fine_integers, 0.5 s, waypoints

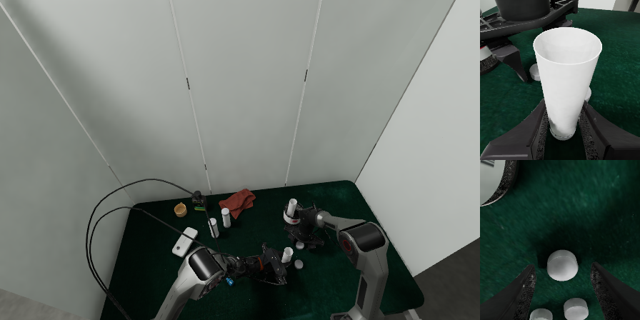R 312 -234 26, -3 0 -100, -53 -85 2, 60. L 244 -151 47, 25 -86 -43, -96 -28 0, 31. Camera -80 37 975, 70 -4 -71, -8 -100 -3
31150,-23444,2633,30075,-8658,-459,6008,24431,-15066,4672,17835,-13314,11203,3125

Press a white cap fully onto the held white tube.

31145,-23451,1443,30163,-8565,-196,6038,24425,-15083,4703,17763,-13490,11218,0
